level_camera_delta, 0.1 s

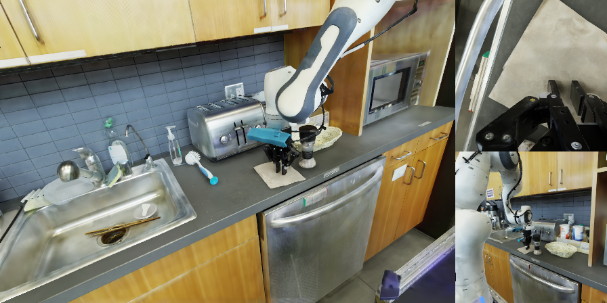R 135 418 681, -1 100 -1, -71 0 70, 20. Camera 435, -6 42 90, 99 14 0

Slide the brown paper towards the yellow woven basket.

R494517505501502499499
